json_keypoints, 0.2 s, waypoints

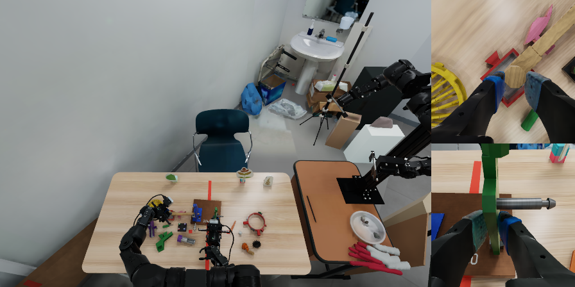R 343 -59 99, 96 -8 -25, -8 -100 2, 8. L 384 210 62, 34 -35 -87, -72 -69 0, 18. Camera -68 -62 1273, 62 0 -78, -1 -100 -1
{"right": {"points": [227.6, -49.1, 128.8, 344.5, -44.9, 98.6, 342.3, -72.7, 99.1]}, "left": {"points": [342.8, 252.2, 166.9, 370.0, 196.7, 62.3, 397.1, 222.6, 62.4]}}

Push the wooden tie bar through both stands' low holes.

{"right": {"points": [227.7, -49.1, 128.7, 344.3, -48.8, 98.7, 342.7, -68.8, 99.0]}, "left": {"points": [345.4, 244.3, 166.6, 378.1, 194.3, 62.1, 392.8, 207.9, 62.1]}}
